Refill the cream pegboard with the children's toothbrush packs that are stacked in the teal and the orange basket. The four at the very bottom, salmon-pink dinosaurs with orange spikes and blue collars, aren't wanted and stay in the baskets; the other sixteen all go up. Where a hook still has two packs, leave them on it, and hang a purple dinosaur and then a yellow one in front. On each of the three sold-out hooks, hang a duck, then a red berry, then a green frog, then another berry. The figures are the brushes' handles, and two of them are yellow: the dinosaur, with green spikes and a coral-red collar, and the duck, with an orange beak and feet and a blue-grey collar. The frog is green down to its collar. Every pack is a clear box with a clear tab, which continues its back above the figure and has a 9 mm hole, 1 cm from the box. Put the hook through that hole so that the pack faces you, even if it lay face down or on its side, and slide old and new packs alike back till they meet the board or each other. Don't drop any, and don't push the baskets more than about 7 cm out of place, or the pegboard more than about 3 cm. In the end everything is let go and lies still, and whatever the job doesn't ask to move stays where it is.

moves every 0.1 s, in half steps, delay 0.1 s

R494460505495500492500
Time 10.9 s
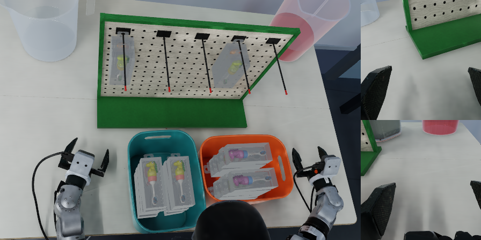C563 R650726342487523596599498514083e624707265 L493732333524524594596509473083e494719245

R485420511489500485500
R462402525477500466500
R445410536468500453500
R433428531459498442500
R432442522457500438500
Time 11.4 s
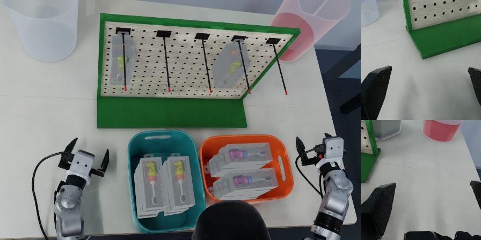C563 R644709347494539592596476517083e629699265 L493732333524524594596509473083e494719245

R433454508459496436500
R436468497459494438500
R441480483461488441500
R444490475463486443500
R445506465460478447500
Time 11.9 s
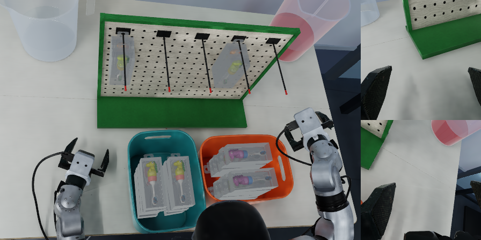C563 R627695350509559580573441535083e630680275 L493732333524524594596509473083e494719245

R445506463462472449500
R441510457459464456477
R431508456459458464477
R428514450454454476487
R422514449451448486500
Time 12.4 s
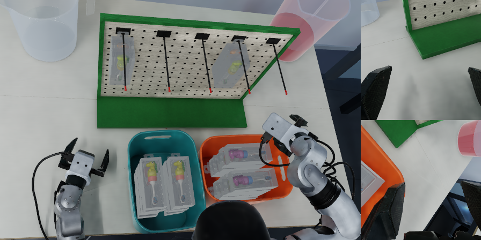C563 R611693341509576565537437568061e628669279 L493732333524524594596509473083e494719245

R422512447450444498500
R422506449451440508500
R426502450456440516500
R424496450460438523500
R450490470476460518500e496488502
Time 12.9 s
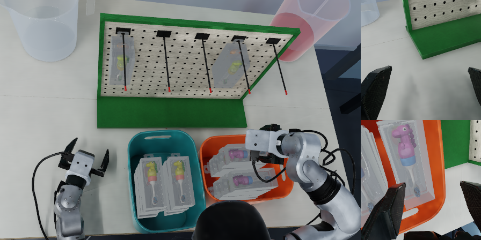C563 R595696329487594531500468595060e626666281 L493732333524524594596509473083e494719245

R475490488489480511500e496488500
R492494499498496506500
R498500504
R497494508
R497494508
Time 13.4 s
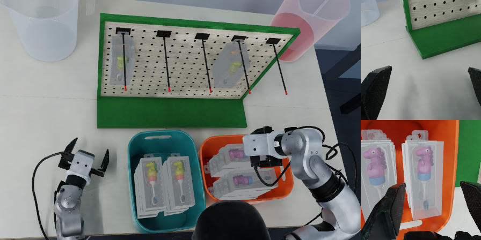C563 R590695325478595521488476596060e625665281 L493732333524524594596509473083e494719245

R498494506
R498496504
R498496504
R500496502
hold
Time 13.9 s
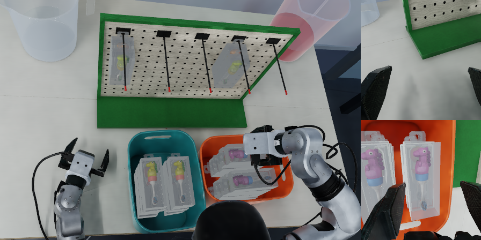C563 R590695326477595522489475596060e625665282 L493732333524524594596509473083e494719245

hold
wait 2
R494516501492498497500
R486534505484496497500
R490548503480496496500
R500550502480500496500
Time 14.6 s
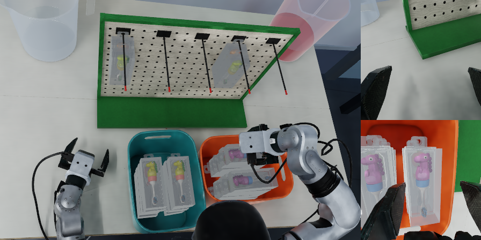C563 R588698326476596516487480597060e624665284 L493732333524524594596509473083e494719245

R506556500482500497500
R502562500482500495500e491504513
R502554500488500495500e493498507
R500542496492500497500
R500528496494500500460
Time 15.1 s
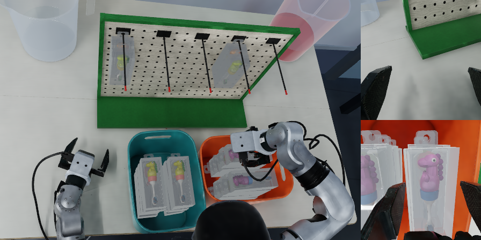C563 R588708327479598506487491599060e622667287 L493732333524524594596509473083e494719245

R500512498498498500460
R498506496498498500460
R498506496498498500460
R498506496498500500460
R500506496498500500460
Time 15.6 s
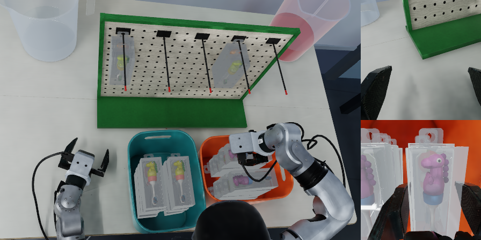C563 R589710327479598505487492599048e622667287 L493732333524524594596509473083e494719245

R500506496
R500504498
R500504498
R500504498
R500504498
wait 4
R500456500510500503490
R498410502522500506490
R491388511543504518490
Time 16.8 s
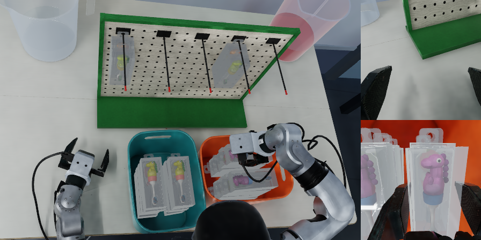C563 R589708326479598506487491599048e623667285 L493732333524524594596509473083e494719245

R480392522560508531490
R478410524563514541490
R472416526564514546490
R470428524560516547490
R470436522556518549490
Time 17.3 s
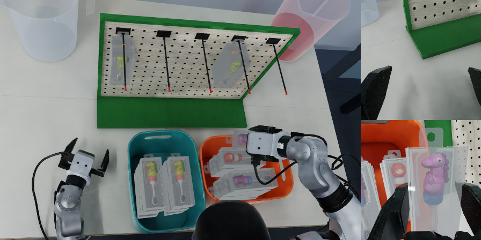C563 R587692330463583541501457590048e628664275 L493732333524524594596509473083e494719245

R472444518552520552490
R475448516548522554490
R475454512542524556490
R477458510537526557490
R481464508535528561490
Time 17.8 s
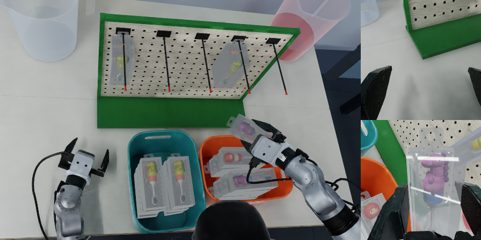C563 R582682333449542575540435564048e630663262 L493732333524524594596509473083e494719245

R485466507533530563490
R488468503527530564490
R492468501525532564490
R494470500519532564490
R496472498517532564490
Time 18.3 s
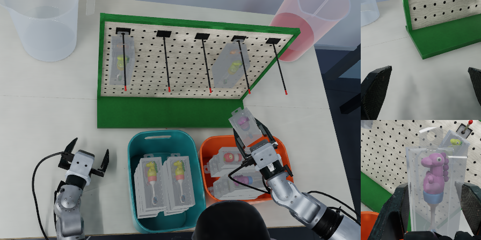C563 R578678335458504591579452539048e630665264 L493732333524524594596509473083e494719245

R500474498515534561490
R502476498513534561490
R504474502512530553490
R505474506510528547490
R506478521508520529490
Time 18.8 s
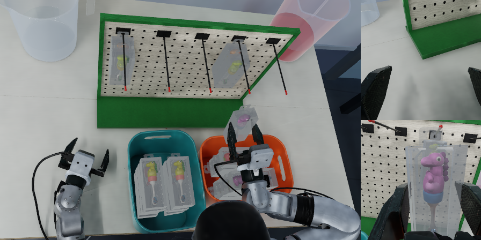C563 R576676335483486598598491516048e628672280 L493732333524524594596509473083e494719245

R505480533509512515490
R510480527508506505490e498512506
R505480512508502503490e500508500
R502478502508500501490
R500476500510500501490
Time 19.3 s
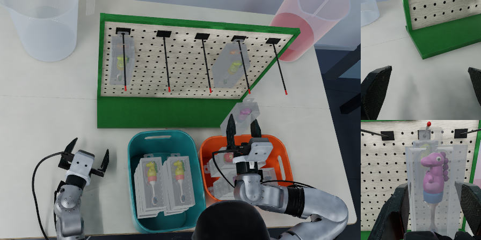C563 R577676339491485598600500509048e625676285 L493732333524524594596509473083e494719245

R500480500508500501490
R500480500508500501490
R498484498506500500490
R500490498
R500494500
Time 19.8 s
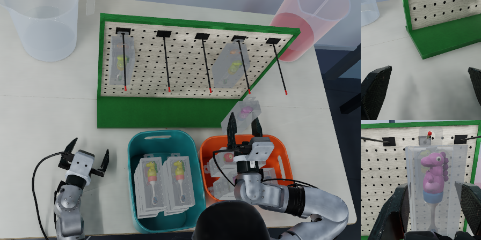C563 R577674339491482598600500509048e625676285 L493732333524524594596509473083e494719245

R502498500
hold
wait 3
R502500504
R501498506
R501500514
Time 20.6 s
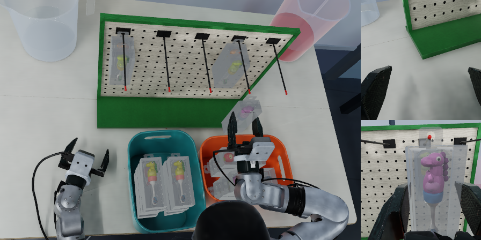C563 R577673339491481598600499509048e625676285 L493732333524524594596509473083e494719245

R498500520
R498500524
R496500526
R495500532
R495500538
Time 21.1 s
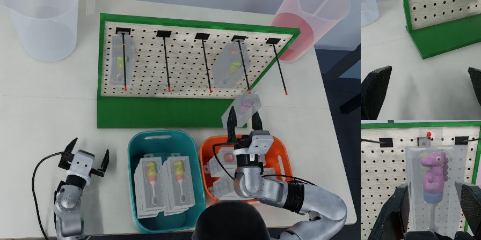C563 R577674344491482598600499509048e624676287 L493732333524524594596509473083e494719245

R494498554500502502490
R492498570498506502490
R493496582498508502490
R497498584496510500490
R501496562498508500490
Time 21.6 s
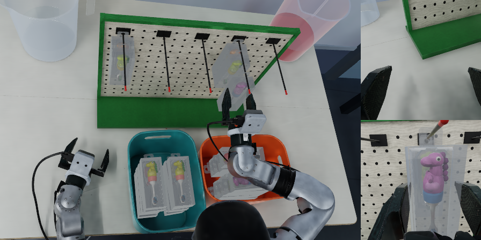C563 R575675357494483598600500506048e619678292 L493732333524524594596509473083e494719245

R501496540
R502496518
R497496508
R498494504
R498494502
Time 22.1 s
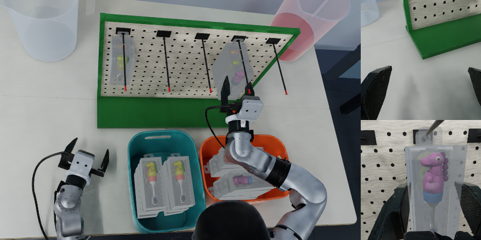C563 R575675364497483599600499503048e616679295 L493732333524524594596509473083e494719245

R498494502
R498494502
R498496502
R498496500
R498496500
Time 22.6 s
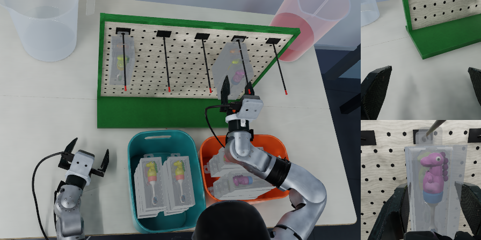C563 R575675364497484599600499503048e615679295 L493732333524524594596509473083e494719245

hold
hold
hold
hold
R500498500500500500520
R500498500500500500520
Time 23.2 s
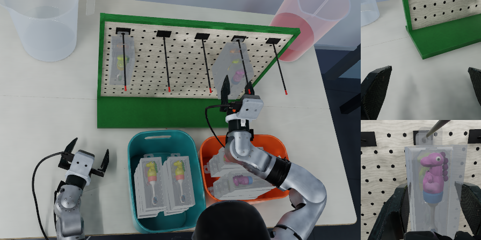C563 R575674364497483599600499503049e615679296 L493732333524524594596509473083e494719245

R500500500500500500517
R500504500
R500504500
R500504500
hold
R503506468494500500500
R503508436490500499500
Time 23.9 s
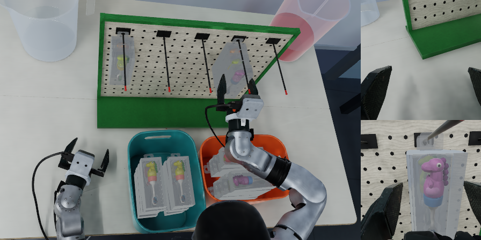C563 R575674363497483599600500503067e616678295 L493732333524524594596509473083e494719245

R503516418477494488500
R499524418468490477500
R501528434466482455500
R498534448467474441500
R502542454465466433500
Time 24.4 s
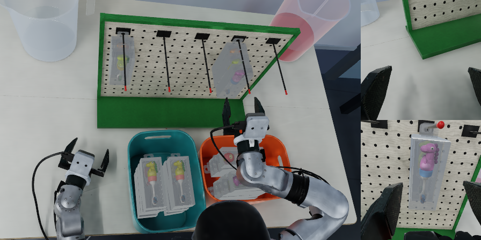C563 R577675349490500600598483510067e623671286 L493732333524524594596509473083e494719245

R506550454463464433500
R510554449461462435500
R510554447459460438500
R515552445460462445500
R519550445460462449500
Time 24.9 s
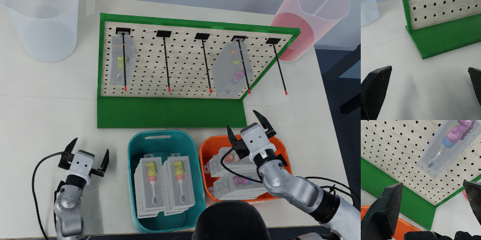C563 R579682338470534589573448544067e628664273 L493732333524524594596509473083e494719245

R522544450464464455500
R524540450465466459500
R526536454467470463493
R526534454467470465493
R524534452465470465495
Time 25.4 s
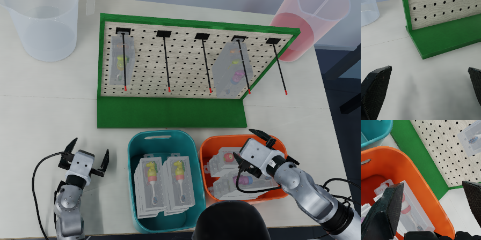C563 R582690326462565566539447575063e629662268 L493732333524524594596509473083e494719245

R526530452465470465500
R526528450463470465500
R528528450459468466500
R530528448455466464500
R535528445451464462500
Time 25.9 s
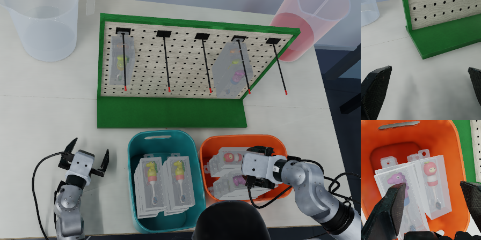C563 R586695315468588535506466594060e629662269 L493732333524524594596509473083e494719245

R525522464466476473500
R517512485483490487500
R508506497492500497500
R504506498
R504506500
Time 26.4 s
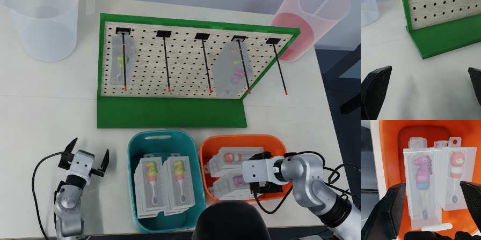C563 R589697309477596515489482598060e629662271 L493732333524524594596509473083e494719245

R504506500
R502506500
hold
hold
hold
